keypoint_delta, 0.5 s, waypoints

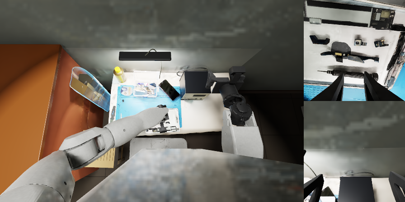R 295 590 284, -2 37 93, 100 1 1, 89. L 52 1006 151, 0 100 0, -98 0 -18, 28. Base. Head 0 75. Camera 1072, 0 97 26, 100 0 0

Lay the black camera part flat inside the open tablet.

R500500500500500500500500500 L333497583508501506500500497 B500500500
